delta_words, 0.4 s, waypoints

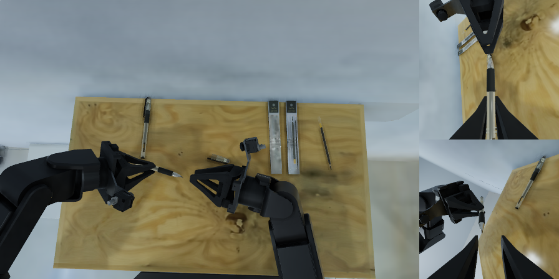R -26 713 84, -95 13 28, 24 88 42, 28. L -123 706 101, 81 56 17, -23 57 -79, 10. Camera 816, 0 98 22, 100 0 0

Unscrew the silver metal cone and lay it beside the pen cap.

R left 18 up 4 near 4 tipnear 7 cw 1 tipleft 8 open 2 L close 10
